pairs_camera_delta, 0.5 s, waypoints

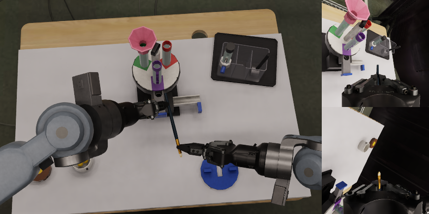R 47 91 958, -93 -11 34, -35 17 -92, 6. L 10 -6 944, 58 -15 80, 79 -13 -60, 5. Camera 1147, 0 -32 -95

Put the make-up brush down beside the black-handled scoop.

R: position x=-1 y=-1 z=-2 rotation rx=+0.0 ry=-0.2 rz=+0.1 grip=-6 | L: position x=-1 y=+0 z=+0 rotation rx=+0.1 ry=+0.0 rz=+0.0 grip=+16
